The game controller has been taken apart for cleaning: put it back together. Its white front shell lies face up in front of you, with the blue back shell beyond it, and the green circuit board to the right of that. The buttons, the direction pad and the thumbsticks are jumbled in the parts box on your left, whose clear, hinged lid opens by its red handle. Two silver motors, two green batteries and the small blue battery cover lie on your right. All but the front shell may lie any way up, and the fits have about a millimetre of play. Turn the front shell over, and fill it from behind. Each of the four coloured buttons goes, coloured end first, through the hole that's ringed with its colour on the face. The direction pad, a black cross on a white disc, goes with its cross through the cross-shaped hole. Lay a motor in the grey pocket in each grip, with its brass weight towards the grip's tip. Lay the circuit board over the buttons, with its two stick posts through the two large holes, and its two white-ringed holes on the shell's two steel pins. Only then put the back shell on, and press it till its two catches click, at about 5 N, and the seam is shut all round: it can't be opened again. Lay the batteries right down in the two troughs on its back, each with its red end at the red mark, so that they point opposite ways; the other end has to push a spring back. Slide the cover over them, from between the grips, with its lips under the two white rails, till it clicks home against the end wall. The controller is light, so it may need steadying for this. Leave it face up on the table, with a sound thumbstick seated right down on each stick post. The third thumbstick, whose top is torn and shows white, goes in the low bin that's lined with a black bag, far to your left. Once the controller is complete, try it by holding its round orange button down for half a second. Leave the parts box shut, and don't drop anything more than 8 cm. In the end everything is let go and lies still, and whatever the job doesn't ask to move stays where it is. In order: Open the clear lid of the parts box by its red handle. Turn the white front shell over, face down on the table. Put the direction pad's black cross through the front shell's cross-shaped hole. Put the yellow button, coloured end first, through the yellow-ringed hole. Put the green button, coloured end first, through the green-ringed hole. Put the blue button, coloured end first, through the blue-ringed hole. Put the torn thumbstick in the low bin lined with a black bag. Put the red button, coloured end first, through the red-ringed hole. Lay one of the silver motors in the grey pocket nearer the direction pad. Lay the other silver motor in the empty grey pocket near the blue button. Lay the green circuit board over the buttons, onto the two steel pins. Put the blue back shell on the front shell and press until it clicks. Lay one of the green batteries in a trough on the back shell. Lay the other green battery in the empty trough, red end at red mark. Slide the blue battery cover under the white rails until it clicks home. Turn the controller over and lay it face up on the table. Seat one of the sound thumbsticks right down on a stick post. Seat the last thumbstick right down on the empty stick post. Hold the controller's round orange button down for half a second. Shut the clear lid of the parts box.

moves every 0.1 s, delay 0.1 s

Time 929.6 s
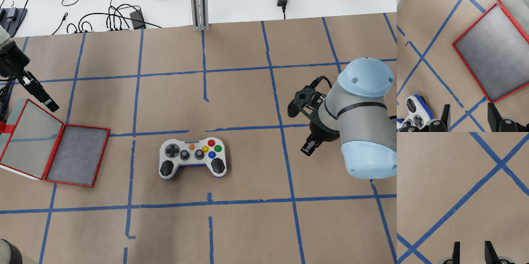C565 R561678318500600500568500573030 L389653340534587463435550557045

L439470481478454504500
L446472481480459504500
L453476482482464503500
L461480484484470502500
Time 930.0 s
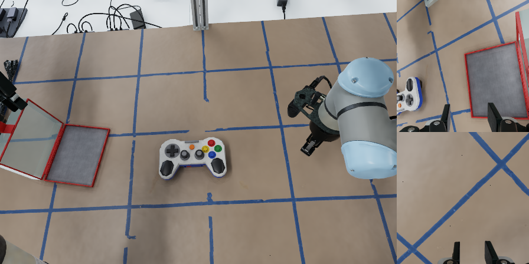C565 R561678318500600500568500573030 L374645336546581464417554517045

L469484487487476502500
L478489491491483501500
L486494494494489501500
L492498497496494500500
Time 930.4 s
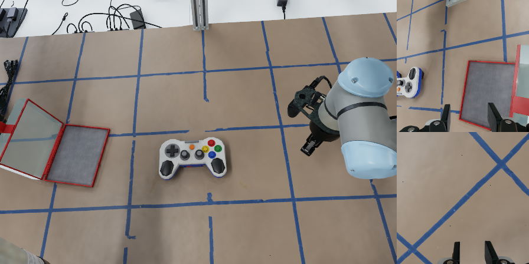C565 R561678318500600500568500573030 L366640332552578466415553493045

L496500499498497500500
L498501500
hold
hold
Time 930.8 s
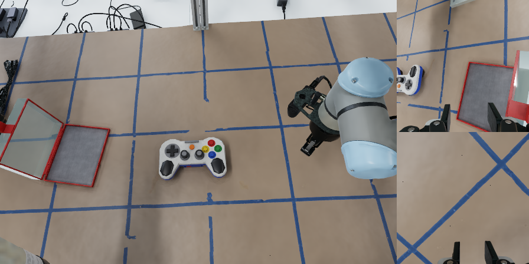C565 R561678318500600500568500573030 L365639332553578466416552489045

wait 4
L499501500499499500500
L497503500497494500500
L493506501493488501500
L489510501489480501500
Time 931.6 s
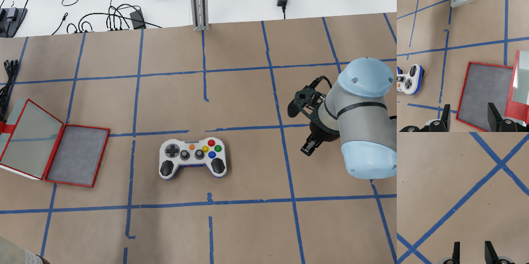C565 R561678318500600500568500573030 L364640332554577466416552487045

L485514502484472502500
L481518502480466502500
L477521503475460502500
L474523503472456502500
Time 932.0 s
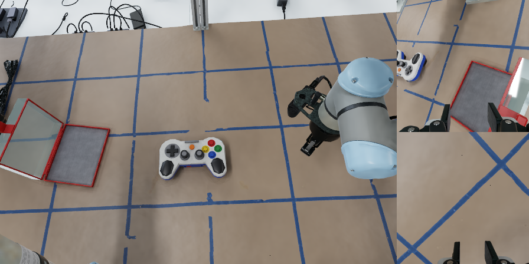C565 R561678318500600500568500573030 L361643332560574469421548463045

L472524503469454501500
L471525503467453501500
L470525502466454500500
L471524502467456499500
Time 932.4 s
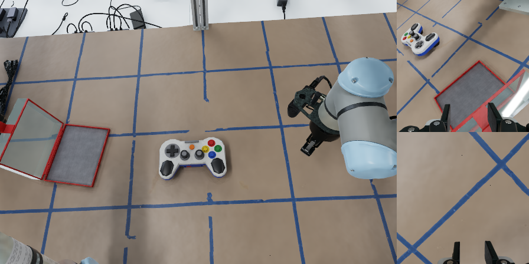C565 R561678318500600500568500573030 L354649333569568476441534426045

L472522501469460498500
L475519501472465498500
L479516501476472498500
L485512500482479498500
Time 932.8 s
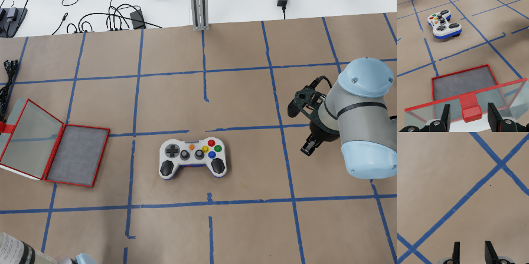C565 R561678318500600500568500573030 L348655333577561484471512405045

L490507500488487498500
L494504500493492499500
L497502500497496499500
hold
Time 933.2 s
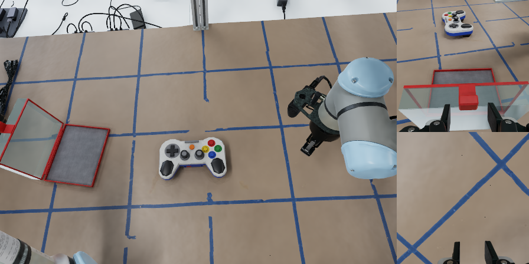C565 R561678318500600500568500573030 L345657333580559488484501401045

hold
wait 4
L504502499
L506503498
L508505498
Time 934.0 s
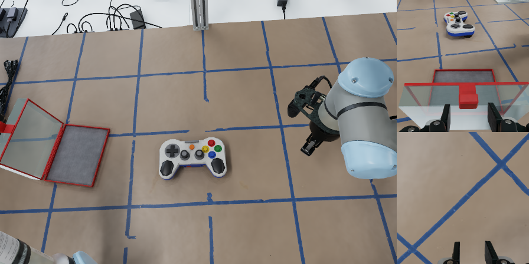C565 R561678318500600500568500573030 L345657333581558488486500401045

L509504498
L509504498500501502500
L509503498
L508503498
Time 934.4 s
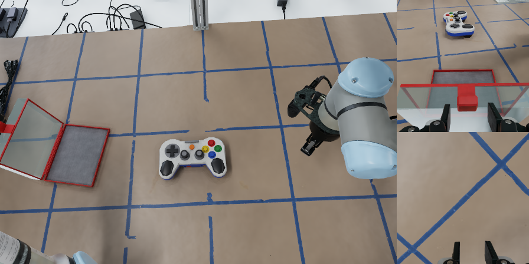C565 R561678318500600500568500573030 L347659333581558488486500401045

L506502499
L506502499
L505502499
L505502500
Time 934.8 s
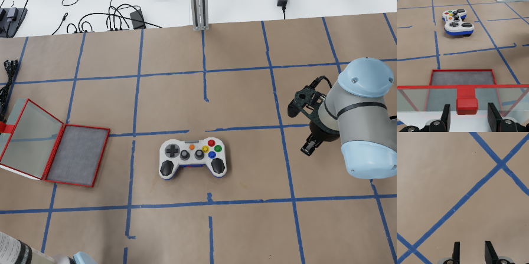C565 R561678318500600500568500573030 L348660332580559488485499401045

L505502500
L505501500
L505501500
L504500500
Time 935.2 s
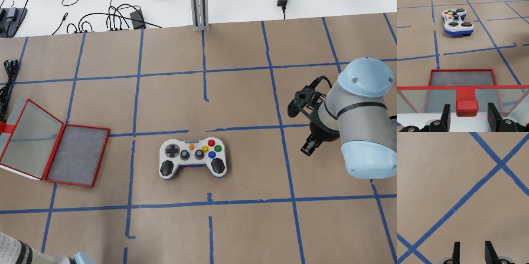C565 R561678318500600500568500573030 L349661332580559488485499401045

L504500500
L504500500
L504501500
L504501500
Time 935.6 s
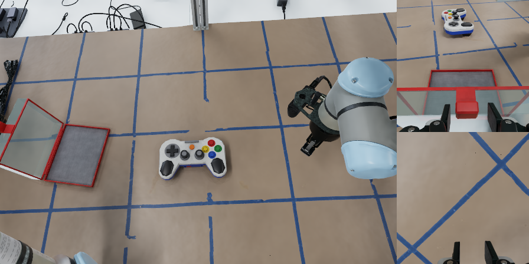C565 R561678318500600500568500573030 L350661332580559487485499401045

L504501500
L504500501
L504500501
L504500501
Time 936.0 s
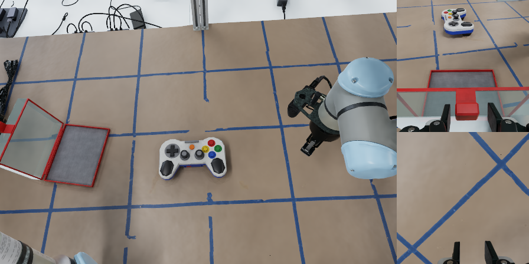C565 R561678318500600500568500573030 L351662332580559487485499401045

L503500501
L502499500
hold
L501498500
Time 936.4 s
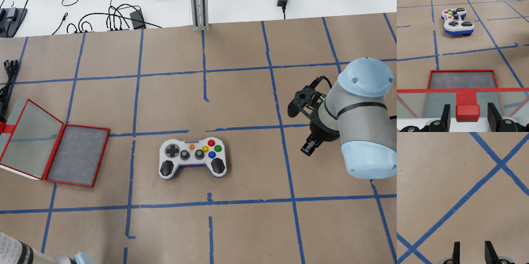C565 R561678318500600500568500573030 L351662332580559488485499401045

hold
hold
hold
L500500500500500500460
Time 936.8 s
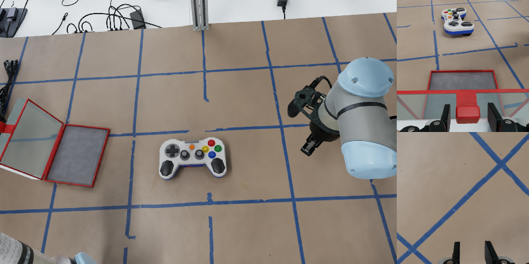C565 R561678318500600500568500573030 L352662332580559488485499401045

L500500500500500500460
L500500500500500500460
hold
L500500500500500500468
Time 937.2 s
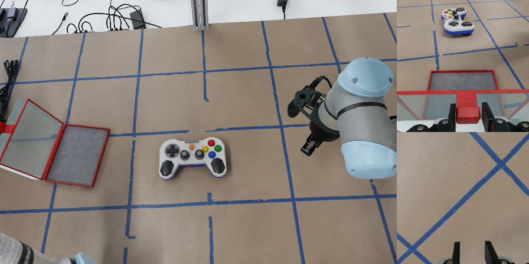C565 R561678318500600500568500573030 L352662332580559488485499401029

L500500500500500500473
L500500500500500500473
L505499499501500503473
L511498498501500507490
L516496498502500511490
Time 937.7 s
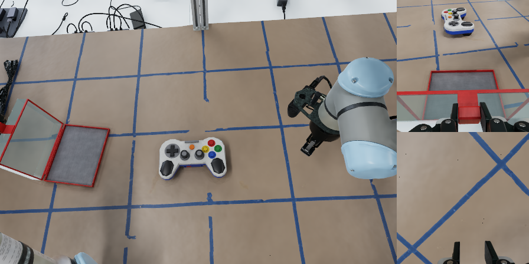C565 R561678318500600500568500573030 L352662332579560488485500401027

L520496497502500513490
L516497498502500511490
L517497498502500511490
L518498497502500512490
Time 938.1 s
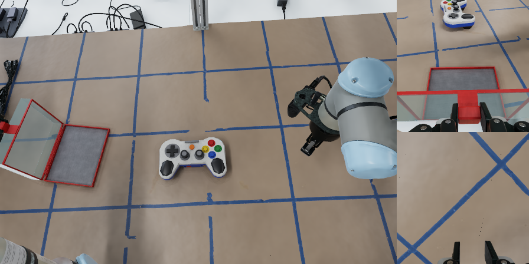C565 R561678318500600500568500573030 L356661331573567489485500401027

L520498497502500513490
L522498497502500514490
L518499497502500511490
L518500497502500511490
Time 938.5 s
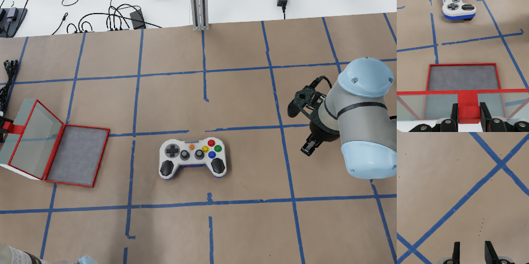C565 R561678318500600500568500573030 L360660330566575490485500401027

L519500497502500512490
L521501497502500513490
L522501496502500514490
L518501497502500511490
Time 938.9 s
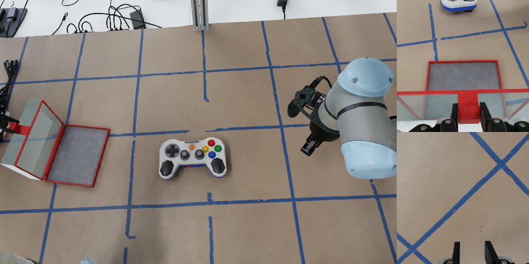C565 R561678318500600500568500573030 L365659330558581491485500401027

L518502497502500512490
L519503497502500512490
L520504497502500513490
L522504496502500514490
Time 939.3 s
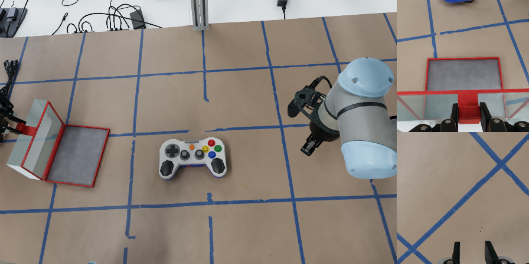C565 R561678318500600500568500573030 L370659329549587493485500401027

L517504497501500511490
L518505497501500512490
L518505497501500512490
L520506496502500513490
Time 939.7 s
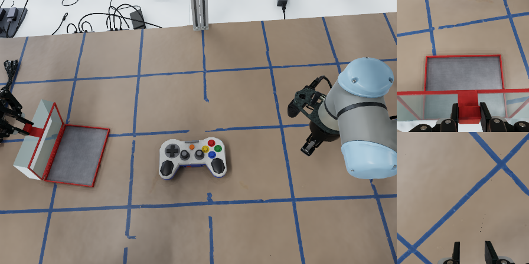C565 R561678318500600500568500573030 L374660328540592494485500401027

L521507496502500514490
L517506497502500511490
L517507497502500512490
L517507497502500512490
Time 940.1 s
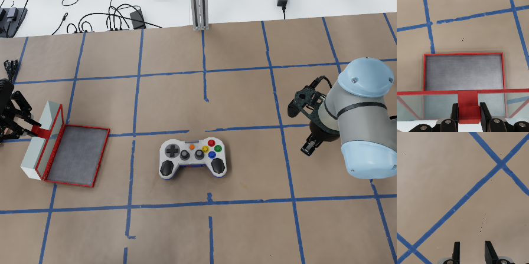C565 R561678318500600500568500573030 L379661328530595496485500401027

L519508496502500513490
L520509496502500514490
L516507497501500511490
L516508497501500512490
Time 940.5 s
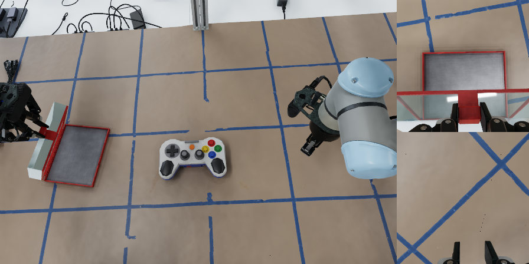C565 R561678318500600500568500573030 L383663327519598497485500401027

L516509497502500512490
L517511497502500513490
L519512496502500514490
L515510497502500511490
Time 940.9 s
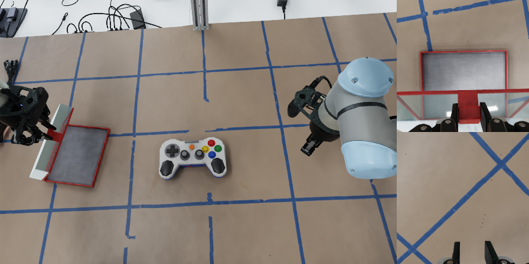C565 R561678318500600500568500573030 L387665327509600498485500401027

L515510497502500511490
L515511497502500512490
L516512497502500513490
L517514497502500514490
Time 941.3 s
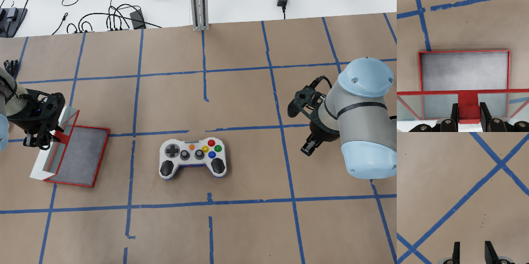C565 R561678318500600500568500573030 L391667326499600500485500401027

L515512497501500512490
L515512497502500512490
L515514497502500512490
L515515497502500513490
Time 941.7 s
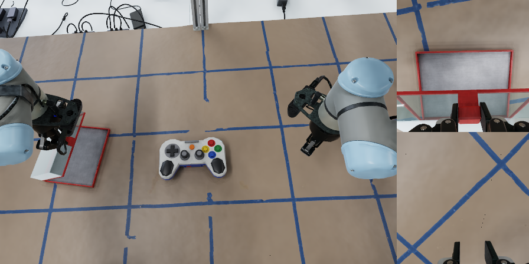C565 R561678318500600500568500573030 L395670325488599502485500401027

L516516497502500514490
L514514498501500511490
L513515498502500512490
L513516498502500512490
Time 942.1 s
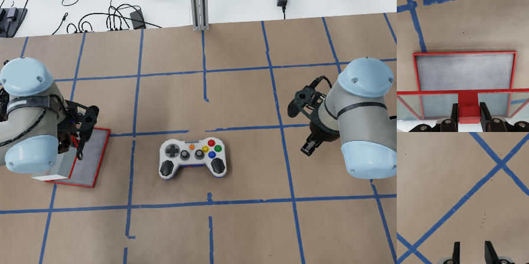C565 R561678318500600500568500573030 L398673325478597503485500401027

L514517498502500513490
L514519498502500514490
L512516498502500511490
L512516498502500512490
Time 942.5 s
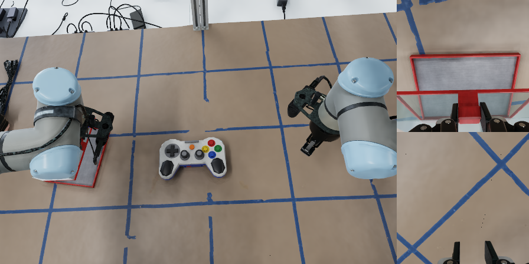C565 R561678318500600500568500573030 L402677324467594505485500401027

L512517498502500512490
L512519498502500513490
L512520498502500514490
L510517498501500511490
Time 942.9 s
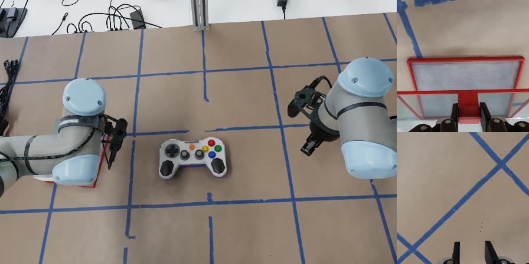C565 R561678318500600500568500573030 L404681324458590506485500401027

L509517498501500511490
L508516499501500510490
L508517499501500510490
L507516499501500510490
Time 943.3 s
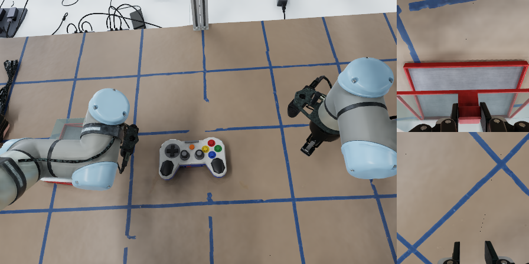C565 R561678318500600500568500573030 L407684324449586507485500401027

L507516499501500510490
L506514499501500509490
L505512499501500508490
L504511499501500507490
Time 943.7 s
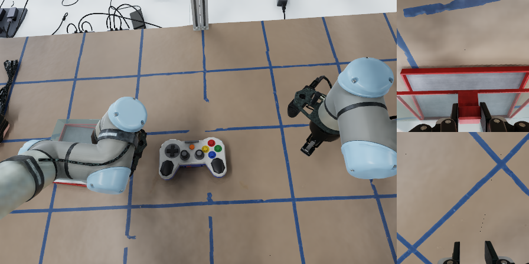C565 R561678318500600500568500573030 L408688323443581508485500401027

L504511499501500506490
L503510499501500506490
L503510499501500505490
L503509499501500505490
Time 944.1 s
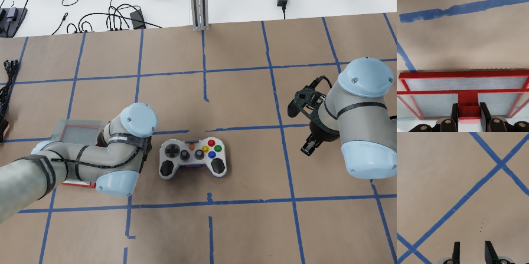C565 R561678318500600500568500573030 L409690323438578509485500401027

L502508499501500504490
L502508499500500504490
L502507499500500504490
L502507500500500503490
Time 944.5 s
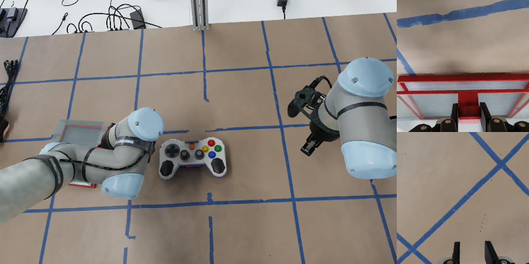C565 R561678318500600500568500573030 L410692323435576510485500401027

L501506500500500503490
L501506500
L501505500500500503490
L501505500
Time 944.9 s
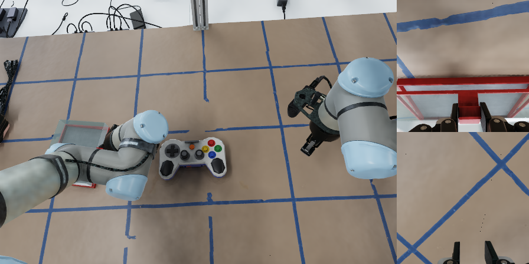C565 R561678318500600500568500573030 L410693323433574510485500401027

L501505500500500503490
L501505500
L501505500500500503490
L502505500
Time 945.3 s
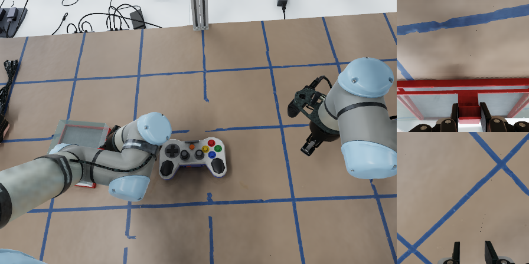C565 R561678318500600500568500573030 L410694323432573510485500401027

L502505500500500503490
L502505500
L501504501
L501503501
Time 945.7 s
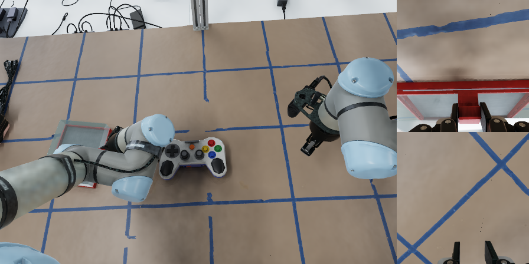C565 R561678318500600500568500573030 L411695323430571510485500401027

L500502501
hold
hold
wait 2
L500501500500500500515
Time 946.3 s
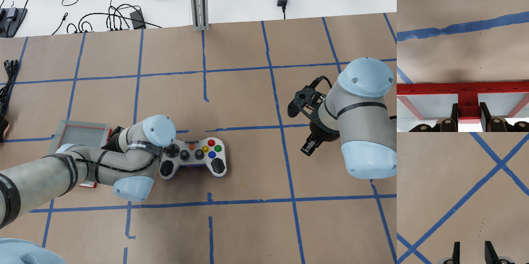C565 R561678318500600500568500573030 L411695323430570510485499401027

L500500500501500500515
L505496499501500500515
L509492498500500500515
L513488497500500500512
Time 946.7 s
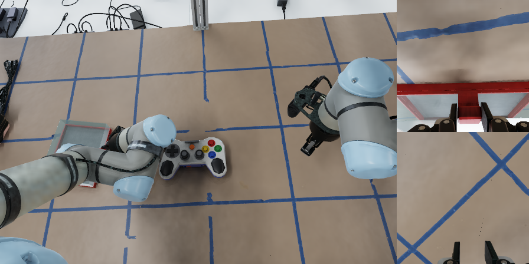C565 R561678318500600500568500573030 L411695323430570510485500401036

L515483498
L515483498
L512481498
L508479499
